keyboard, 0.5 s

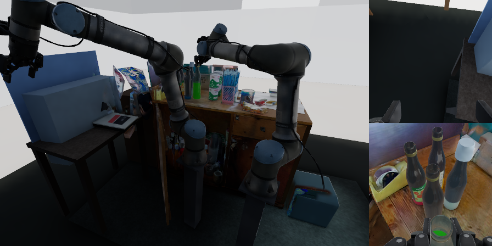R 97 204 1346, -37 73 58, 85 1 53, 27. L -623 156 680, -51 86 7, 18 3 98, 88. Camera 1201, 0 45 89, 100 0 0

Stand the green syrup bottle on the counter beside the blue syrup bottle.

R> d7 f29 w44 x27
